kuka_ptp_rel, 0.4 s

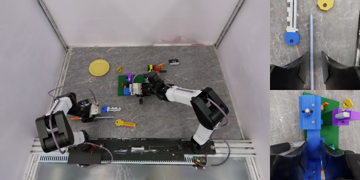R joints 39 100 54 4 -21 -54, 324 6 75, 31 72 -62, 88 2 47, 29. L joints 19 76 34 -62 42 112, 160 264 40, 5 -70 -71, -100 -4 -3, 30. Camera -160 0 962, 48 4 -88, 2 -100 -3

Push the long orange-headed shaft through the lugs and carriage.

R: GRIP(0.0)
L: PTP_REL {A1 -0.87, A2 1.16, A3 -2.02, A4 4.11, A5 0.23, A6 -1.09}
L: GRIP(30.6)
